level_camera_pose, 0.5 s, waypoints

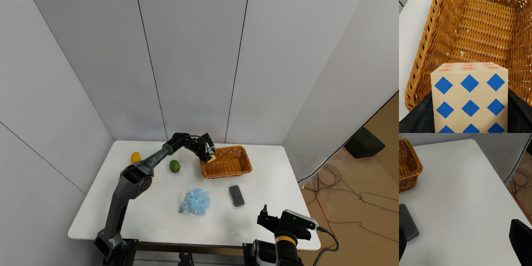R 302 662 214, 32 48 82, 94 -7 -33, 100. L 41 750 551, 55 81 22, 39 -2 -92, 55. Camera 915, 0 73 69, 100 0 0
R576665304532548582594493467100 L510688388555581522539498408055

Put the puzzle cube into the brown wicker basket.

L518685388559579519532498405014
